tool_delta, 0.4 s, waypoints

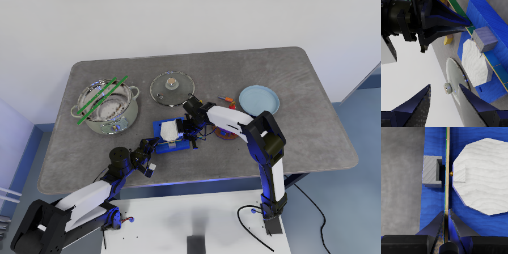R -51 849 428, -48 87 -9, -19 -1 98, 3. L -154 770 381, 58 29 76, -33 94 -10, 30. Camera 891, -2 87 50, 100 2 0

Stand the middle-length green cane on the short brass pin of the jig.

R500506500500500501497 L500500500500500500501
